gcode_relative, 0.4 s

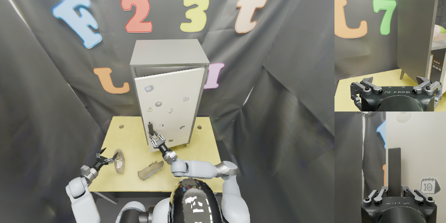R 475 176 497, 78 59 18, 60 -80 0, 29. L 423 474 339, 91 -33 -25, -35 -94 0, 102. Camera -40 72 1266, 67 -1 -74, -1 -100 0

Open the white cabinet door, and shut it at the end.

T1 G91 G1 X-48.0 Y-25.8 Z0.5 A-0.2 B0.2 C10.6 S0.0
